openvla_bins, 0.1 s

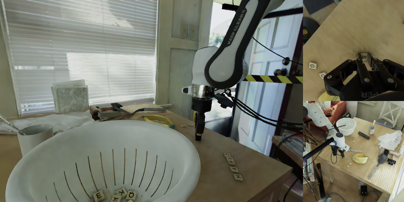R 193 146 608, -2 97 23, -25 22 -94, 21. Camera 291, 2 -97 -23

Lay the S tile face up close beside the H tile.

129 126 127 128 129 128 1
